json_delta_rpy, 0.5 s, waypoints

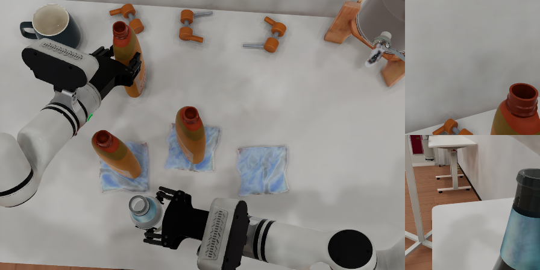R 213 63 165, 23 83 -50, 96 -27 0, 39. L 499 119 170, 78 -33 -53, -39 -92 0, 39. Camera 150 -2 853, 28 -3 -96, -1 -100 3

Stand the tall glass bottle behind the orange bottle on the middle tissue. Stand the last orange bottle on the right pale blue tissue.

{"right": {"position": {"x": 1.3, "y": -4.2, "z": 10.0}, "rotation": {"roll": -0.1, "pitch": 0.0, "yaw": 0.1}, "grip": 0.00}, "left": {"position": {"x": 2.6, "y": 2.5, "z": 6.2}, "rotation": {"roll": 0.2, "pitch": -0.4, "yaw": 0.1}, "grip": 0.00}}
